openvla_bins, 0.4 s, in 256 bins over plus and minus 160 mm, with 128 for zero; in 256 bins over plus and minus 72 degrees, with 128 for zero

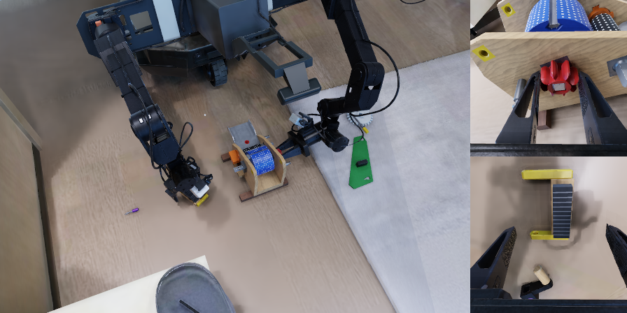R -152 103 1190, 12 56 82, -66 66 -36, 92. L 144 -13 1211, -88 46 -10, -34 -47 81, 33. Camera 1129, 0 -52 -86

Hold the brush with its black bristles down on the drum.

102 122 108 151 137 158 255 128 128 128 128 128 128 62
